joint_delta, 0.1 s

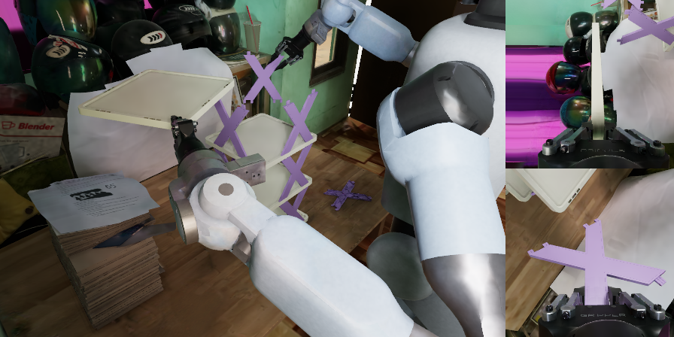R joints -5 45 -2 88 -39 17 -68, 696 -269 501, 68 22 -70, 49 57 66, 31. L joints 104 -53 -80 -129 24 -27 16, 416 337 589, 92 -39 0, 0 0 -100, 15. Camera -133 683 893, 58 -60 -55, -72 -70 0

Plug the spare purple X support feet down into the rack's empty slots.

R510507485522489544520469 L500500500500500500500485
